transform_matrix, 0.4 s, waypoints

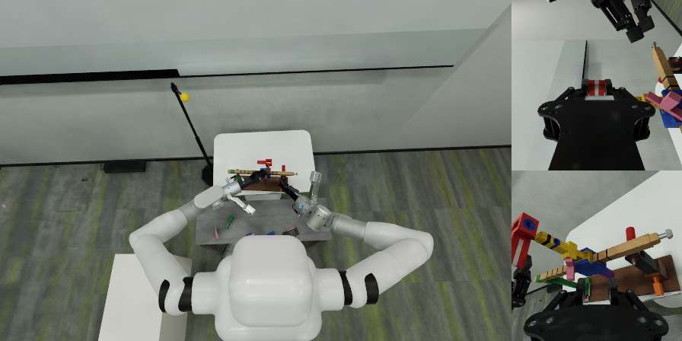R 421 -112 242, 74 40 -54, -5 -77 -64, 25. L 463 -30 301, 44 -90 0, 0 0 -100, 21. Camera 37 14 1368, 38 0 -93, -4 -100 -2
right matrix: 0.672 -0.052 0.739 0.421 -0.499 -0.769 0.400 -0.112 0.547 -0.637 -0.543 0.242; gripper: 0.025
left matrix: -0.899 0.003 0.438 0.463 -0.438 -0.001 -0.899 -0.030 -0.002 -1.000 0.002 0.301; gripper: 0.021

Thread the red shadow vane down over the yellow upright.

right matrix: 0.673 -0.051 0.738 0.421 -0.498 -0.769 0.401 -0.112 0.547 -0.638 -0.543 0.242; gripper: 0.026
left matrix: -0.893 0.005 0.450 0.463 -0.450 0.007 -0.893 -0.029 -0.008 -1.000 -0.004 0.293; gripper: 0.000
